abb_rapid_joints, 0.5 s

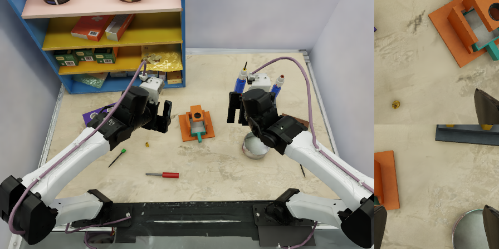R joints 36 64 54 -27 28 21, 299 -171 211, 84 3 -54, 2 -100 -2, 82. L joints -36 67 56 -27 -7 -12, 286 119 196, 70 -36 -62, -38 -92 10, 86. Camera -165 22 949, 49 0 -87, -1 -100 0
T_ROB_R: MoveAbsJ [35.8,64.2,54.4,-27.1,28.3,20.6], vmax, fine, tool0;
T_ROB_R: g_MoveTo 82.0;
T_ROB_L: MoveAbsJ [-35.9,67.2,55.5,-26.7,-6.6,-11.7], vmax, fine, tool0;
T_ROB_L: g_MoveTo 86.0;

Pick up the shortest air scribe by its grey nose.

T_ROB_R: MoveAbsJ [25.7,67.5,43.6,-3.1,25.3,13.7], vmax, fine, tool0;
T_ROB_R: g_MoveTo 54.0;
